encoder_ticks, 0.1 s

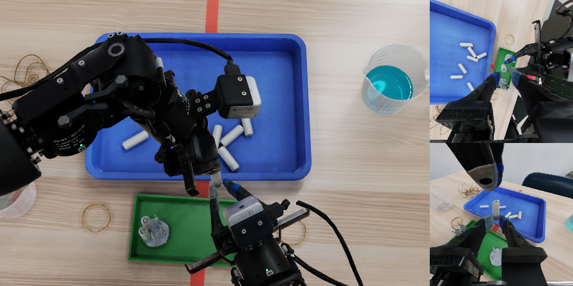R joints -15 24 -38 88 13 -9 14, 254 -32 126, 84 48 -27, 50 -86 2, 12. L joints -57 -22 69 80 -73 -22 76, 274 -18 179, -14 -41 -90, -93 -25 26, 21. Camera 53 -39 900, 32 2 -95, 7 -100 0
1882,2325,1617,3054,2190,1950,2211,12,1399,1797,2836,2955,1215,1798,2909,21

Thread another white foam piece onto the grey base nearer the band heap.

1882,2325,1617,3054,2190,1950,2211,8,1402,1803,2842,2947,1224,1799,2901,21
